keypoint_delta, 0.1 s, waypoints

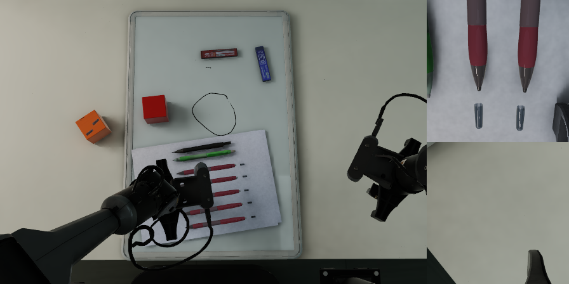R 332 740 67, 1 100 0, 49 -1 87, 39. L -82 830 35, 1 100 0, 16 0 -99, 4. Camera 865, 1 98 20, 100 -1 0

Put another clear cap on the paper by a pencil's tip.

R500500501497500495501500503 L499502499497500504499500495
